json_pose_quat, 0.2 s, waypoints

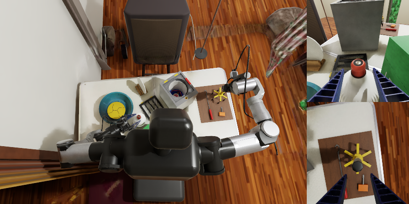R 435 -464 233, 37 -2 -93, 0 -100 2, 45. L 243 154 157, 57 -79 -21, -82 -58 -3, 55. Camera -45 28 1403, 31 1 -95, 2 -100 -1
{"right": {"position": [0.435, -0.464, 0.233], "rotation": [0.010, 0.982, 0.002, 0.188], "gripper": 0.045}, "left": {"position": [0.243, 0.154, 0.157], "rotation": [0.278, 0.687, -0.366, 0.563], "gripper": 0.055}}

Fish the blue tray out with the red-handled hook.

{"right": {"gripper": 0.046}, "left": {"position": [0.236, 0.162, 0.160], "rotation": [0.279, 0.688, -0.366, 0.561]}}
